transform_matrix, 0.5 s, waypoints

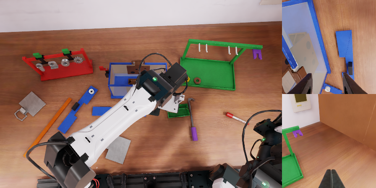R 192 -410 255, 75 -62 -22, -64 -77 0, 0. L 284 -5 170, 26 7 -96, -95 22 -24, 33. Camera 72 27 797, 35 -1 -94, -4 -100 0
right matrix: 0.172 -0.637 0.751 0.192 -0.141 -0.770 -0.622 -0.410 0.975 0.001 -0.223 0.255; gripper: 0.000
left matrix: -0.194 -0.946 0.259 0.284 -0.973 0.219 0.073 -0.005 -0.125 -0.238 -0.963 0.170; gripper: 0.033

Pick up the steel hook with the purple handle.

right matrix: 0.154 -0.648 0.746 0.191 -0.134 -0.762 -0.634 -0.411 0.979 -0.002 -0.204 0.261
left matrix: -0.603 -0.744 0.288 0.270 -0.764 0.642 0.059 -0.079 -0.229 -0.185 -0.956 0.159; gripper: 0.032
